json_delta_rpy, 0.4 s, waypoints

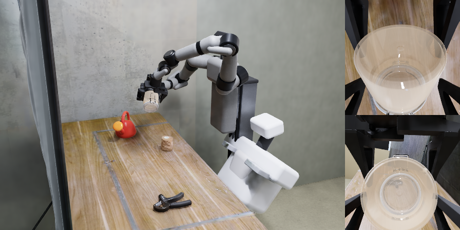R 418 -6 294, 17 98 6, 97 -18 19, 79. L 425 40 299, 12 -28 -95, -97 19 -17, 88. Camera 942 1686 845, -34 -88 -34, -93 36 0

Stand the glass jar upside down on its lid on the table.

{"right": {"position": {"x": 0.2, "y": -0.1, "z": 0.1}, "rotation": {"roll": 0.0, "pitch": 0.0, "yaw": -0.1}, "grip": 0.43}, "left": {"position": {"x": 1.5, "y": -3.1, "z": -11.6}, "rotation": {"roll": 0.5, "pitch": -0.2, "yaw": 0.0}, "grip": 0.96}}
